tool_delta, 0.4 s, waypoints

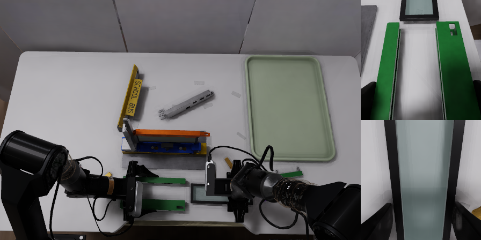R 161 905 131, 0 100 1, 3 -1 100, 56. L -72 908 133, 79 61 -2, -4 2 -100, 93. Camera 929, 1 93 37, 100 -1 0

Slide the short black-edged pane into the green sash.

R508502497500500500459 L500500500500500500459
